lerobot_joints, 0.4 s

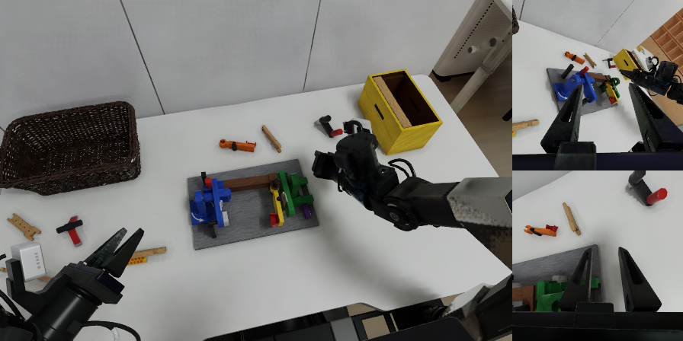R joints 28 104 -42 -23 -16 38, 383 -188 91, 82 8 -56, -14 -93 -33, 28. L joints -17 60 -24 -24 -21 -37, 231 195 226, 78 -61 -15, -40 -66 63, 50. Camera 43 44 671, 49 -11 -86, -22 -98 0
{"right_j1.pos": 27.6, "right_j2.pos": 104.0, "right_j3.pos": -42.0, "right_j4.pos": -22.5, "right_j5.pos": -16.1, "right_j6.pos": 38.2, "right_grip.pos": 31, "left_j1.pos": -16.6, "left_j2.pos": 60.3, "left_j3.pos": -23.6, "left_j4.pos": -24.4, "left_j5.pos": -21.0, "left_j6.pos": -36.9, "left_grip.pos": 54}

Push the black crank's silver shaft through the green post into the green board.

{"right_j1.pos": 13.7, "right_j2.pos": 117.0, "right_j3.pos": -50.3, "right_j4.pos": -31.2, "right_j5.pos": -5.5, "right_j6.pos": 33.6, "right_grip.pos": 32, "left_j1.pos": -16.6, "left_j2.pos": 60.3, "left_j3.pos": -23.6, "left_j4.pos": -24.4, "left_j5.pos": -21.0, "left_j6.pos": -36.9, "left_grip.pos": 55}
